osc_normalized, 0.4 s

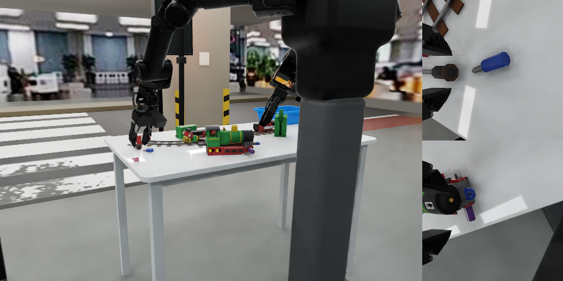R 268 45 119, -16 58 -80, -87 30 39, 49. L 535 493 29, 42 8 -90, -20 98 -1, 42. Camera -729 828 344, 86 -46 -23, -47 -88 0

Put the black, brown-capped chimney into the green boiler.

[0.000, 0.000, 0.000, 0.000, 0.000, 0.000, -0.01, 0.017, 0.004, -0.043, 0.000, 0.000, 0.000, 0.15]
